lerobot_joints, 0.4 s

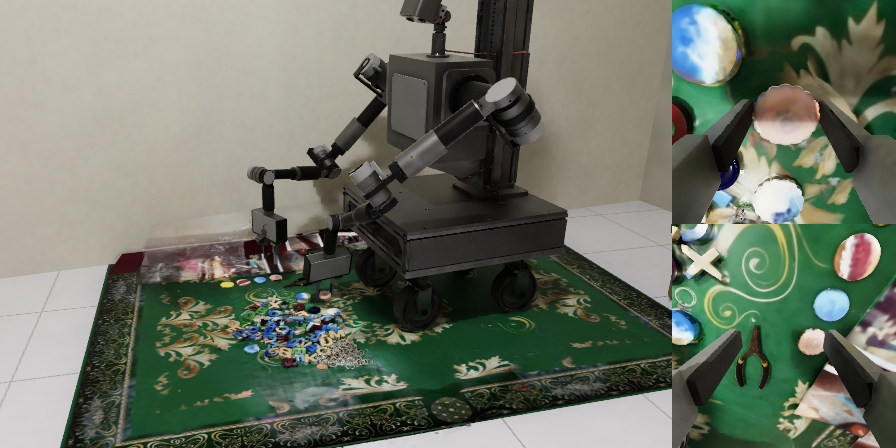R joints 127 -73 -122 -75 32 99 5, 460 -283 113, 0 0 -100, 35 -94 0, 55. L joints -138 -108 22 57 122 49 -6, 319 -110 33, 0 -28 -96, -100 -9 2, 42. Camera 904 1614 945, -32 -88 -34, -94 34 0
{"right_j1.pos": 126.6, "right_j2.pos": -72.8, "right_j3.pos": -122.4, "right_j4.pos": -74.7, "right_j5.pos": 31.6, "right_j6.pos": 99.0, "right_j7.pos": 4.8, "right_grip.pos": 67, "left_j1.pos": -138.2, "left_j2.pos": -107.9, "left_j3.pos": 22.4, "left_j4.pos": 56.9, "left_j5.pos": 122.5, "left_j6.pos": 49.0, "left_j7.pos": -6.1, "left_grip.pos": 52}

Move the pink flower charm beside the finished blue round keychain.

{"right_j1.pos": 126.0, "right_j2.pos": -72.5, "right_j3.pos": -122.4, "right_j4.pos": -75.3, "right_j5.pos": 31.3, "right_j6.pos": 98.6, "right_j7.pos": 5.2, "right_grip.pos": 66, "left_j1.pos": -136.2, "left_j2.pos": -108.6, "left_j3.pos": 21.7, "left_j4.pos": 54.4, "left_j5.pos": 123.4, "left_j6.pos": 48.5, "left_j7.pos": -4.4, "left_grip.pos": 70}
